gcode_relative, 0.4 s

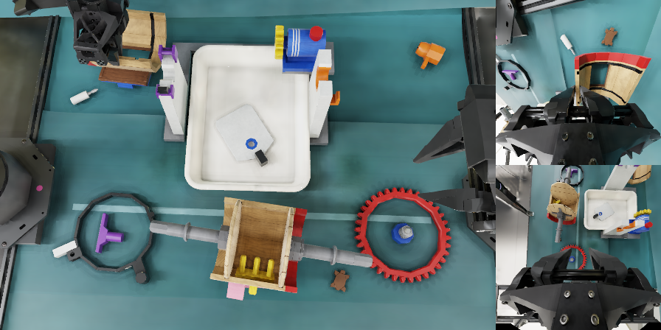R -18 -216 255, 2 57 -82, 100 2 3, 41. L 241 262 93, -22 3 -98, 97 -9 -22, 8. Camera -176 0 785, 30 2 -95, 3 -100 -1

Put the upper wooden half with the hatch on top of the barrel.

T1 G91 G1 X10.0 Y51.1 Z40.5 A-2.2 B-19.1 C15.6 S47.6
T2 G91 G1 X7.9 Y-7.6 Z86.8 A-0.3 B0.1 C-0.4 S0.0
